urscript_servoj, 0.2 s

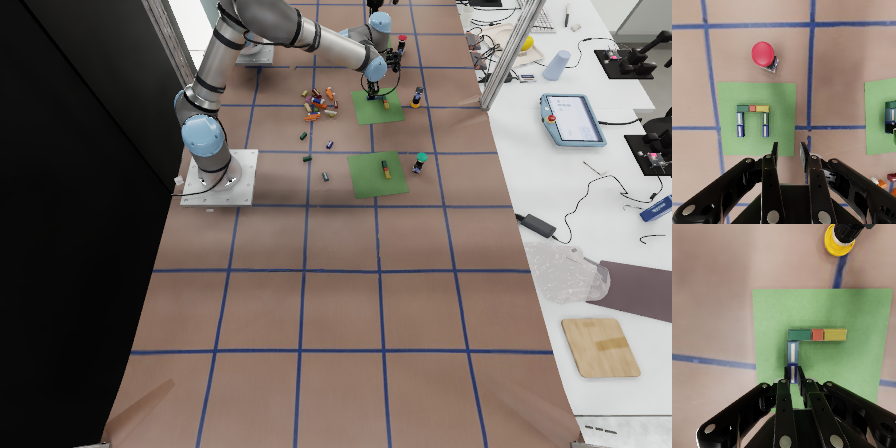R joints 115 -53 87 -125 -91 17, 556 40 22, 0 0 -100, 15 -99 0, 15. L joints -84 -105 -104 -61 90 7, 560 298 133, 0 0 -100, -2 -100 0, 35. Camera 416 -1107 1033, 0 47 -88, 100 1 0
servoj([2.0158, -0.9172, 1.5267, -2.1859, -1.5800, 0.3012]) # right
rq_move(212) # right
servoj([-1.4704, -1.8270, -1.8203, -1.0674, 1.5716, 0.1166]) # left
rq_move(154) # left

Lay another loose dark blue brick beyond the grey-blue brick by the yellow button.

servoj([2.0158, -0.9144, 1.5300, -2.1886, -1.5801, 0.3014]) # right
rq_move(210) # right
rq_move(155) # left
